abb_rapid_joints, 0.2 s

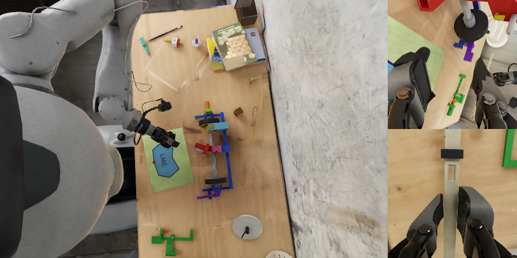R joints 31 -78 -101 -86 -95 6 -49, 301 -355 84, -43 4 -90, 11 99 -1, 14. L joints 29 -42 45 -123 -41 -20 66, 249 91 98, 76 -48 -44, 34 -29 90, 41. Camera 310 -26 949, 2 19 -98, 99 -10 0
T_ROB_R: MoveAbsJ [30.6,-78.3,-101.3,-85.7,-95.2,6.1,-49.1], vmax, fine, tool0;
T_ROB_R: g_MoveTo 14.4;
T_ROB_L: MoveAbsJ [28.8,-42.5,44.6,-122.7,-41.0,-20.2,65.7], vmax, fine, tool0;
T_ROB_L: g_MoveTo 41.3;

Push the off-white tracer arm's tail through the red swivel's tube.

T_ROB_R: MoveAbsJ [32.0,-79.2,-99.3,-86.9,-84.8,-2.7,-53.1], vmax, fine, tool0;
T_ROB_R: g_MoveTo 0.0;
T_ROB_L: g_MoveTo 40.5;
